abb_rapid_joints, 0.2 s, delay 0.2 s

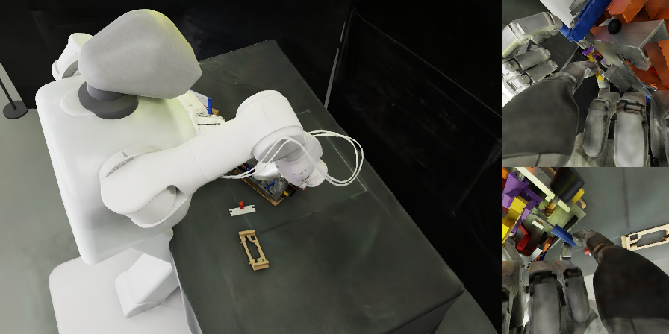R joints 122 -7 -80 90 -126 -59 12, 364 -97 75, 14 10 -98, 30 -95 -5, 9, tips -44 -87 194, -42 -102 193, -27 -77 97, -8 -80 92, 11 -86 81. L joints 55 -39 -6 104 -91 -48 -38, 417 -21 93, 33 -73 -59, 92 40 2, 8, tips -43 85 191, -44 101 190, -27 78 98, -5 79 94, 13 85 84. Camera -59 -776 1223, 29 53 -80, 89 -46 1
T_ROB_R: MoveAbsJ [121.7,-7.3,-80.5,90.0,-125.6,-59.1,12.1], vmax, fine, tool0;
T_ROB_R: g_MoveTo 9.1;
T_ROB_R: Set_thumb [-44.2,-87.0,193.5];
T_ROB_R: Set_index [-41.9,-101.8,193.4];
T_ROB_R: Set_middle [-27.2,-76.9,96.7];
T_ROB_R: Set_ring [-7.6,-79.5,91.6];
T_ROB_R: Set_little [11.3,-86.4,81.4];
T_ROB_L: MoveAbsJ [55.1,-39.2,-5.9,104.0,-90.7,-48.1,-38.0], vmax, fine, tool0;
T_ROB_L: g_MoveTo 8.0;
T_ROB_L: Set_thumb [-42.6,84.7,190.9];
T_ROB_L: Set_index [-44.4,100.7,190.1];
T_ROB_L: Set_middle [-26.6,77.9,98.5];
T_ROB_L: Set_ring [-5.4,79.4,93.7];
T_ROB_L: Set_little [12.5,85.4,84.2];

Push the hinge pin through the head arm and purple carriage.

T_ROB_R: MoveAbsJ [120.1,-11.8,-75.7,88.6,-125.7,-56.1,17.6], vmax, fine, tool0;
T_ROB_R: g_MoveTo 0.0;
T_ROB_R: Set_ring [-7.5,-79.5,91.7];
T_ROB_L: g_MoveTo 0.0;
T_ROB_L: Set_thumb [-42.9,84.0,191.3];
T_ROB_L: Set_index [-44.7,101.5,190.5];
